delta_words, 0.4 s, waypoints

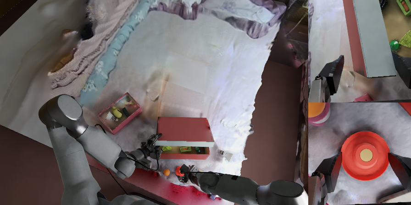R 171 1279 138, -31 92 26, 67 1 74, 65. L 33 1041 284, 54 61 59, -11 74 -67, 65. Camera 1289, 0 90 44, 100 0 0

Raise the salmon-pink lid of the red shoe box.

R right 3 up 1 away 6 tipaway 1 close 16 L right 11 up 47 away 46 tipnear 7 ccw 5 tipleft 1 close 1
